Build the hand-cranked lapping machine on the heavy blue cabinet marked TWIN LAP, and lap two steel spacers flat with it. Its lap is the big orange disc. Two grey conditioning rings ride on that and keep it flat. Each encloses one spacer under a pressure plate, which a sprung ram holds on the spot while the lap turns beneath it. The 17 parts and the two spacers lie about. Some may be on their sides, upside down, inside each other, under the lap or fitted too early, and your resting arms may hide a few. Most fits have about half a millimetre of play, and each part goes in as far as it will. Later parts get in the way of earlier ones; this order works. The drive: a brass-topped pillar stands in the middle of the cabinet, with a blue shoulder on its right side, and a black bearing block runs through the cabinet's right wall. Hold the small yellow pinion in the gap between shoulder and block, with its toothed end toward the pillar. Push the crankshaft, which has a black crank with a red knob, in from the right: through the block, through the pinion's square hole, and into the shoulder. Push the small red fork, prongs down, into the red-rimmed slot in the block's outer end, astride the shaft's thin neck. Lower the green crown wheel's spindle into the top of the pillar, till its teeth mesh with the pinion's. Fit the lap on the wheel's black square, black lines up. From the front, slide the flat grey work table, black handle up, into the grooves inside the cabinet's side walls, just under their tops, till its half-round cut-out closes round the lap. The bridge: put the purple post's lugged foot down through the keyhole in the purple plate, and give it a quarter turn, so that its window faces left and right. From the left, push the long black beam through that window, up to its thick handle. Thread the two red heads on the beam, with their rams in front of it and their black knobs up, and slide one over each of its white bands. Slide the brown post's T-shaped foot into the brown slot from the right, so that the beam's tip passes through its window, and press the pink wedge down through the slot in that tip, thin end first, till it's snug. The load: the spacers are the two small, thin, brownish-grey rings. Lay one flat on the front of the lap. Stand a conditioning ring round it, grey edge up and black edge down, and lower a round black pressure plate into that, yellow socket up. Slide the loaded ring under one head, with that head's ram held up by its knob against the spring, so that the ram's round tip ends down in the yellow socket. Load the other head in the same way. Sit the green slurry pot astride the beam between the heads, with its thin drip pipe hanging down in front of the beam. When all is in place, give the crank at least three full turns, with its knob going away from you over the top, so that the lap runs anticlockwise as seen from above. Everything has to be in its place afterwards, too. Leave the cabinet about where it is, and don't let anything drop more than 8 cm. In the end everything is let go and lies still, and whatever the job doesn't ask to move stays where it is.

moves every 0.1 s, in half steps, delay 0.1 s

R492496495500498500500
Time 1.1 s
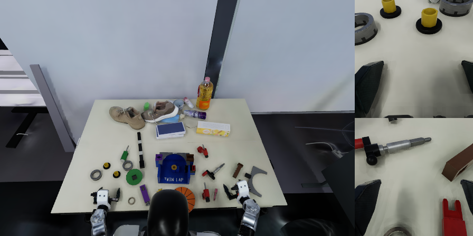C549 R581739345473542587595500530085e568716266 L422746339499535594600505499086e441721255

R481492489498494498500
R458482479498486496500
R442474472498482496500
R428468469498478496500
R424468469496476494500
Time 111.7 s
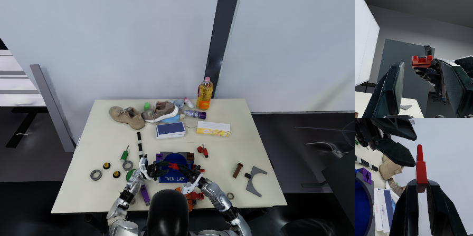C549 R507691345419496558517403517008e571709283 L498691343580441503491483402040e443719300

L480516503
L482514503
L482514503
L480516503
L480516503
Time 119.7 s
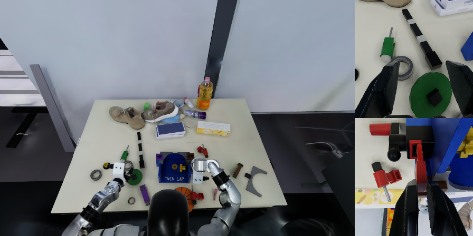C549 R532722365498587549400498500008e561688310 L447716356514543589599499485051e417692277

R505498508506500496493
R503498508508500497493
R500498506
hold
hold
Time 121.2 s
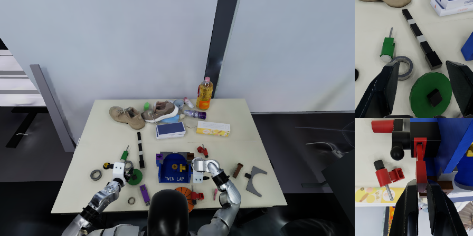C549 R533723366500586551400499501008e561689309 L447716356514543589599499485051e417692277

R498520500
R500524500
R500526500
R502524500
R500522500
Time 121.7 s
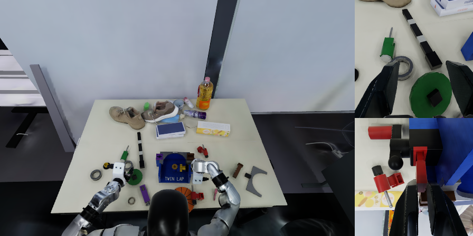C549 R532727366499586551400499501008e561691309 L447716356514543589599499485051e417692277

R502520500
R500520498
R502516498
R500512498
R502512498
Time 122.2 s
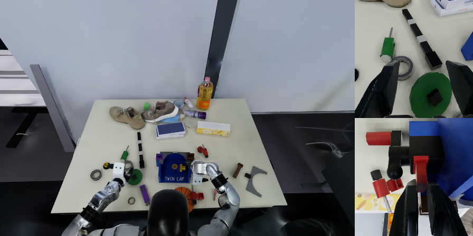C549 R532729366499586552400499500008e561692309 L447716356514543589599499485051e417692277

R502512498
R502512498
R502512498
R502512498
R502512498
R502512498
R502512498
R502512498
R502512498
R502512498
R502512498
R502512498
R502512498498502500514 L500498498500504504500
R502512498498502500507 L500496496503506508500
R502510496 L499494490503512516500
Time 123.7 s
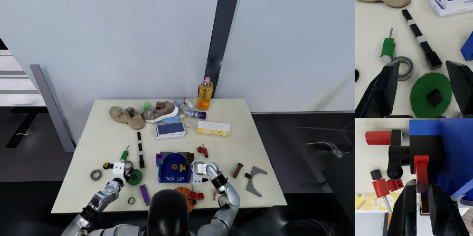C549 R533730366500586552400499501013e561692309 L446716356514543589599500484051e417692276

R498504498 L503494486505518520500
R498504498 L505494482508526526500
R498504498 L505494482510530529500
R498500494 L505500482510532533500
R497494490 L505504482513534535500
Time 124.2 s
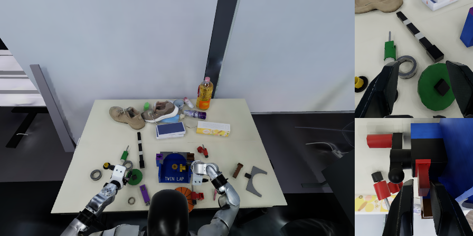C549 R533730366500586552400499501015e561693309 L446716352521543588594517469051e417689272

R497478484 L505512482513534535500
R496464478 L505518480512534533500
R496450474 L505520480512532533496
R494438474 L500526478510532533500
R494444478 L502530478508532533495
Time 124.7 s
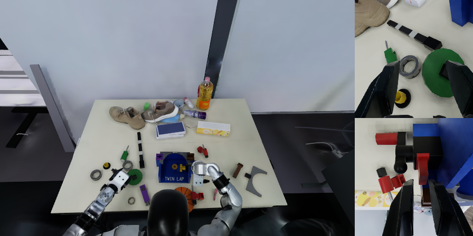C549 R533724363501586551400500502015e563691308 L447719348531543585576543451049e417689268

R493458482 L502534476508532533500
R499476488498502506500 L502542476508532533500
R506484494501504508500e515476489 L502550474508532531500
R518484495501512516500e525476480 L502554476506528528500
R526488492499516520500 L502556476504526526500
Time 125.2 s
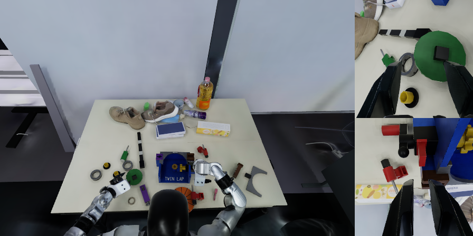C549 R534717360500586552400498503015e565687307 L446725345539545580551562441045e417688266

R527488490496522530500 L503546480501520518500
R533482492498526534500 L501536484501514512500
R536476493501530538500 L501522488498506504500
R533478492501530538500 L501512492
R527480492501528538500 L504508494
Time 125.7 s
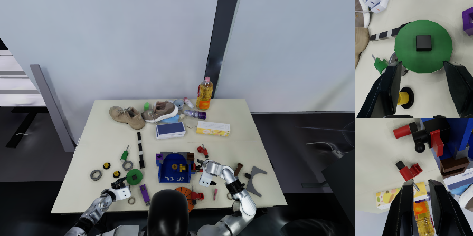C549 R543714359493585552405478524015e572684299 L446733342543548576533570437045e417690267

R528478494501530538500 L504506494
R524480494501530540500 L504506494
R524484494501530540500 L502504496
R520484497503530538504 L504506496
R518486497503530538500 L504504496
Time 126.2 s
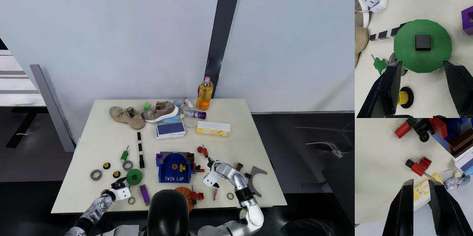C549 R550712357483582554423455545015e576684291 L446733342543549576533570436045e417690267

R514486497503530538506 L502506494
R514488495501532538500 L502506494
R514488497501532538505 L502506494
R514488497503532538500 L502506494
R512488497503530538505 L502506494
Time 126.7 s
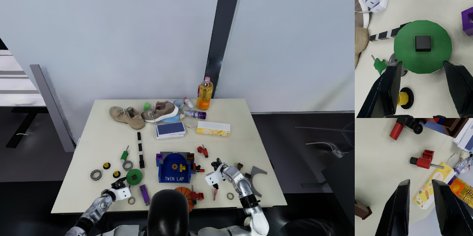C549 R554711356476577559450438560023e579684284 L447733342544549576533570436045e417690267

R512488497503532538500 L502506494
R512488497503532538505 L502506494
R514490497503532536500 L502506494
R514488497503532536505 L502504496
R514488497503532536500 L502502498
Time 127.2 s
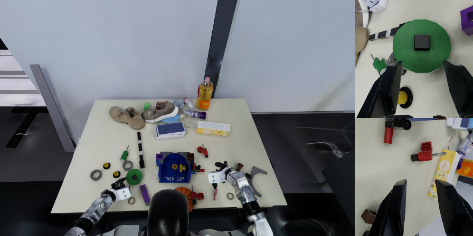C549 R557711354472570566483429568030e580684278 L446733342543549576533570436045e417690267

R514488497503532536505
R514486499503532536500
R516486499503532536505
R516488497503532536500e501494480
R516490497503532536500e501498480
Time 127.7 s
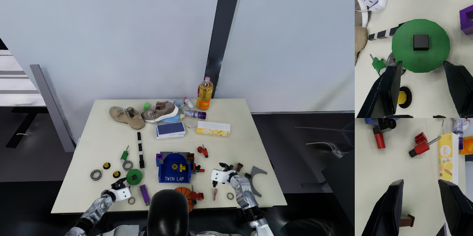C549 R561711353472562573519429568037e581684273 L446733342543549576533569436045e417690267

R514490497503532536500
R514488497503532536506
R516492495501532536506
R516494495501532536506
R516496495501532536500
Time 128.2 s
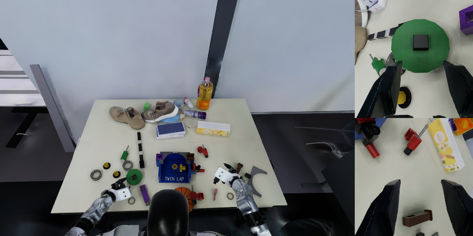C549 R564710352475555580552438559043e581687270 L447733341543549576534569436045e417690267

R514500495500532534505
R512502493498530534500
R507506491498530534500
R505508492498532534500
R501512492498532534500
